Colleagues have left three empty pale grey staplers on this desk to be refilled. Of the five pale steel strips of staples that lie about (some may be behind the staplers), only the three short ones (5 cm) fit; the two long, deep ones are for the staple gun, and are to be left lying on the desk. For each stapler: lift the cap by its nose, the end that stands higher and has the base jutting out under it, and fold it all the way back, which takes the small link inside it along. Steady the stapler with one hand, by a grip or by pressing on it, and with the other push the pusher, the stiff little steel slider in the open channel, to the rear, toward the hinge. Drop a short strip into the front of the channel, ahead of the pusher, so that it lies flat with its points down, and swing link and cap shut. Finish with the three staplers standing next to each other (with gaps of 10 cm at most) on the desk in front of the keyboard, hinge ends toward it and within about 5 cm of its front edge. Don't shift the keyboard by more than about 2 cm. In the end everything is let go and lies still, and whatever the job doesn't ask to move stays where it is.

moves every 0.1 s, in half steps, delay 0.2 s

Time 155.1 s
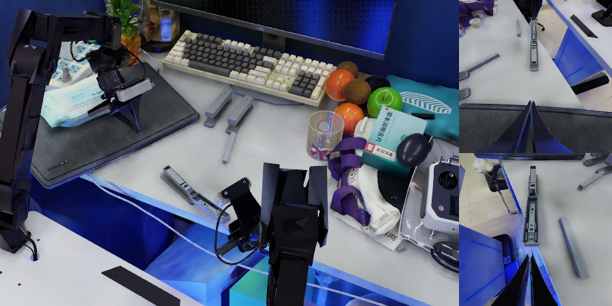C544 R496758459450565557576502565000 L446746519547567443423499436000

R494480513
R497458509
R492442513
R485442514
R479444523
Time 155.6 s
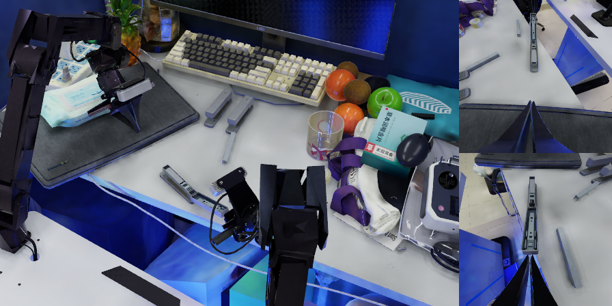C544 R494751463450564558576500565000 L446746519547567443423499436000

R473446532
R480464525
R476472530
R468472540
R472474535
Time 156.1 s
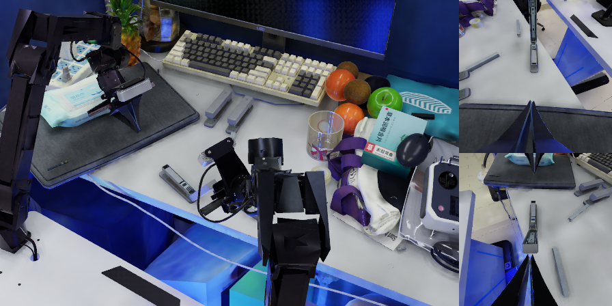C544 R488740469450564558576501565000 L446746519547567443423499436000

R472484537
R464490547
R470492538
R470500538
R463508550
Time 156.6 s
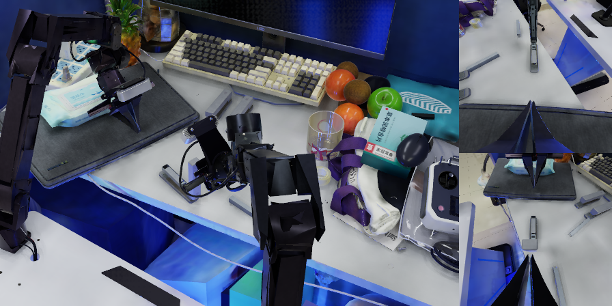C544 R479735479450564558576501565000 L446746519547567443423499436000

R468506540
R471514540494504494500
R467524548488504489500
R476524532489502490500
R482534524489502490500
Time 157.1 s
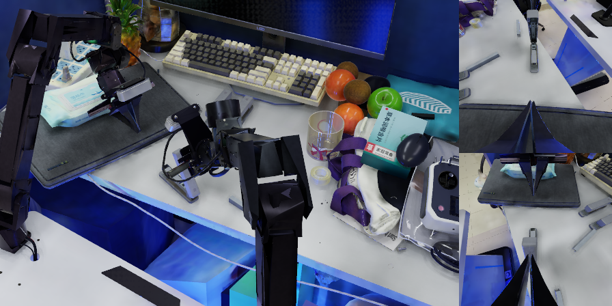C544 R471737490452568555576501565000 L446746519547567443423499436000

R479542530491502489500
R478552529490502488500
R483552521487502487500
R491544515492504491500
R495540510497504495500
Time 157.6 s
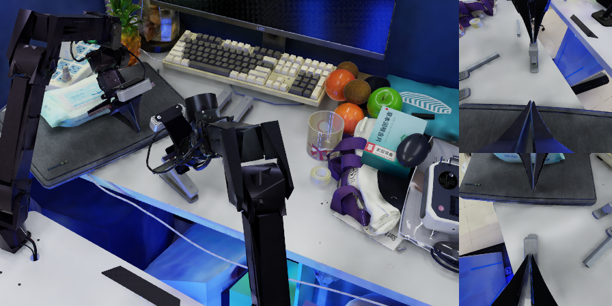C544 R465747496457576549576501565000 L446746519547567443423499436000

R500522507
R501510504
R511482491498502497540
R519456481498502497540
R534458461498500497529 L510500486500500500540
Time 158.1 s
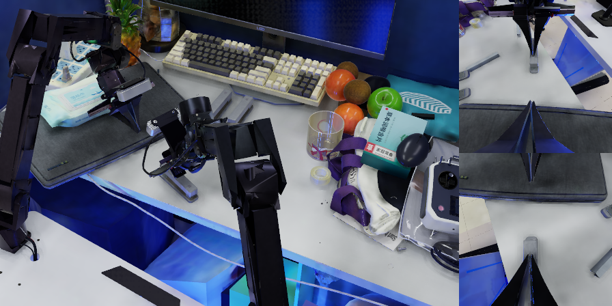C544 R464751497458577548577501564011 L446746519547567443423499436000

R547472451498500497509 L522500471501500502540
R552490440495500496500 L530498466504500502537
R533492459 L525496479506500501517
R530488462 L527498475504498502505
R539490451499498498500 L534500461505498504500
